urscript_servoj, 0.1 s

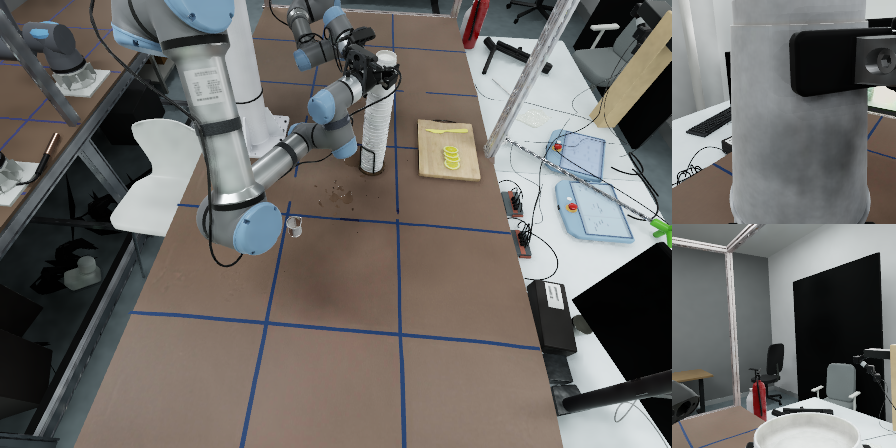R joints 37 -72 106 0 83 27, 501 -123 439, 58 81 -2, 81 -58 -8, 70. L joints -25 -135 -92 -150 -81 -22, 480 -119 330, 52 -76 -38, -83 -56 0, 82. Camera 409 -1123 1010, -3 57 -82, 100 7 2
servoj([0.6529, -1.2595, 1.8495, -0.0040, 1.4539, 0.4791]) # right
rq_move(52) # right
servoj([-0.4380, -2.3529, -1.6106, -2.6172, -1.4156, -0.3841]) # left
rq_move(17) # left

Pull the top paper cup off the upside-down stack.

servoj([0.6541, -1.2592, 1.8521, -0.0060, 1.4545, 0.4797]) # right
servoj([-0.4386, -2.3599, -1.6011, -2.6196, -1.4162, -0.3844]) # left
rq_move(19) # left
